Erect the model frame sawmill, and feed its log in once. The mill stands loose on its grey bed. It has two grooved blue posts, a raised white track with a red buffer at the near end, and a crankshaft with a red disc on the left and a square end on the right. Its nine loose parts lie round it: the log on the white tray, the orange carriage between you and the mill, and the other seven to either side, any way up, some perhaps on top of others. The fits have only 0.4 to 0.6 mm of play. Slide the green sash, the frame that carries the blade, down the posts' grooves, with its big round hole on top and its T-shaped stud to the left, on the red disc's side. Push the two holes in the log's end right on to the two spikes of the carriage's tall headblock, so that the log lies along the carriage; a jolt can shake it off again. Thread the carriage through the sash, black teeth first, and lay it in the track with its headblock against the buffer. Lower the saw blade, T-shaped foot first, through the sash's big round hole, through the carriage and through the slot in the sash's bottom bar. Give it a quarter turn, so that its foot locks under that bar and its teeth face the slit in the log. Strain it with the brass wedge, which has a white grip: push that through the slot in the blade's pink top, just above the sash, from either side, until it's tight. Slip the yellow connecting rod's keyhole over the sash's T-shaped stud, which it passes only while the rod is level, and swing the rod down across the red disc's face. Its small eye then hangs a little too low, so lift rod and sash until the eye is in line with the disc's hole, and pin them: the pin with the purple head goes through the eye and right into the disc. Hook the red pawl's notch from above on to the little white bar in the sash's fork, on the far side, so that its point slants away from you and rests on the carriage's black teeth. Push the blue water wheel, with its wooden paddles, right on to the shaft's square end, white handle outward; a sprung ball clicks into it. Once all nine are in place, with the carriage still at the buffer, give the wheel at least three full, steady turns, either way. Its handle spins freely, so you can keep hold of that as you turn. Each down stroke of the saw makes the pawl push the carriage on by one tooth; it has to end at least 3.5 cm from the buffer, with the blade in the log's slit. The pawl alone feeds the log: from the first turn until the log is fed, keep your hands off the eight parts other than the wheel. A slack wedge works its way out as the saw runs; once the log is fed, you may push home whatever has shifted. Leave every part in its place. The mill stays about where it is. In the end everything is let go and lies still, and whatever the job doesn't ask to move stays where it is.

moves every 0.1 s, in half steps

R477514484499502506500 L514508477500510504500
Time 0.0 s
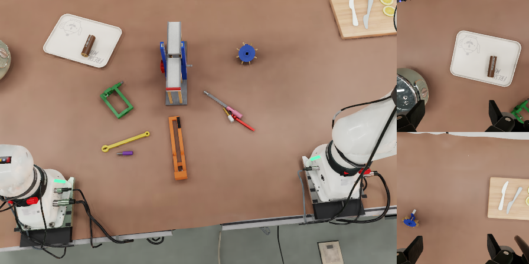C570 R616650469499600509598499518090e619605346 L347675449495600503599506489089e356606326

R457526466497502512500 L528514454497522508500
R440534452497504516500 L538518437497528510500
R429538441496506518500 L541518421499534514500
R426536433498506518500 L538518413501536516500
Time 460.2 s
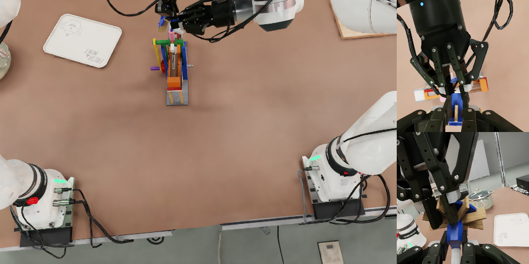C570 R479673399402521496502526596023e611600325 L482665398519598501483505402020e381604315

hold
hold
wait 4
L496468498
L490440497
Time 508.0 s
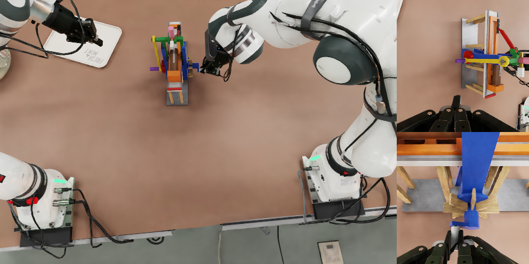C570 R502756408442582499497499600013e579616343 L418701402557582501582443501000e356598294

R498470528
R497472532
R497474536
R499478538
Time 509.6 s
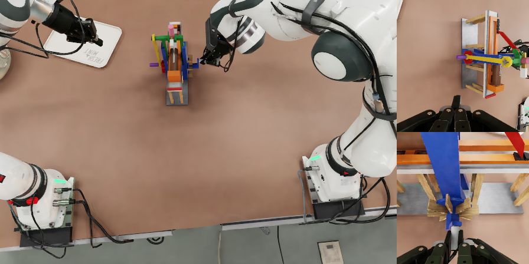C570 R502752417441581499497499600013e579617345 L418701402557582501582443501000e356598294

R496536540499504494490
R497540534499502494490
R497544530498502496490
R498546524
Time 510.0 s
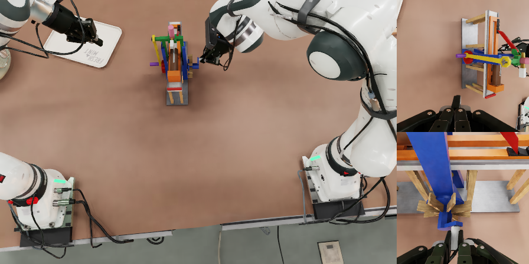C570 R502754419441581500498499600013e578618347 L418701402557582501582443501000e356598294

R496548520
R497548514
R497546508
R496546502
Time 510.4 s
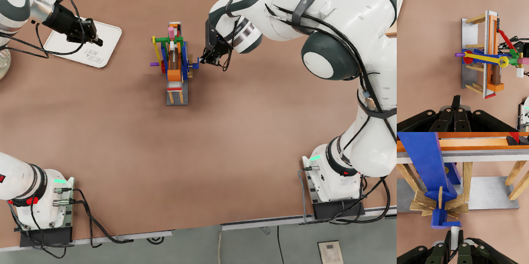C570 R502757421442581500500499600013e576621348 L418701402557582501582443501000e356598294

R496544498
R497540494
R497538490
R497534486
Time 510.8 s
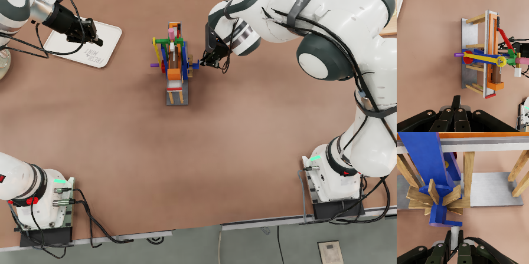C570 R502761420442581500500500600013e574623349 L418701402557582501582443501000e356598294

R495530484
R496524482
R495516484
R497508490
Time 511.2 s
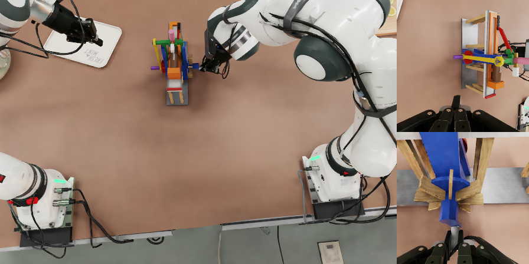C570 R502765416442582498497501600013e573624349 L418701402557582501582443501000e356598294

R498504496
R499502494
R499502490
R499500492
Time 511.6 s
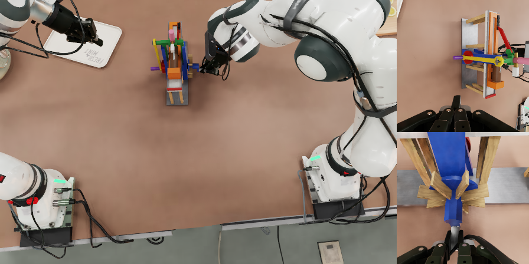C570 R502765414442581498498501600013e573623349 L418701402557582501582443501000e356598294

R499498490
R499498486
R499498488
R499496486
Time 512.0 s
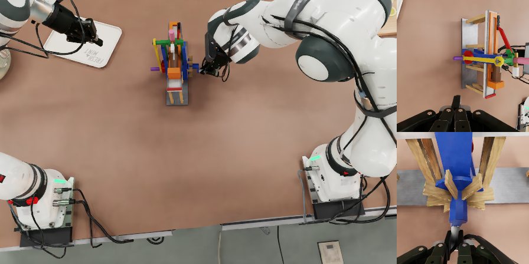C570 R502765413442581498498501600013e573623348 L418701402557582501582443501000e356598294

R499494484
R499494488
R499494490
R499496494
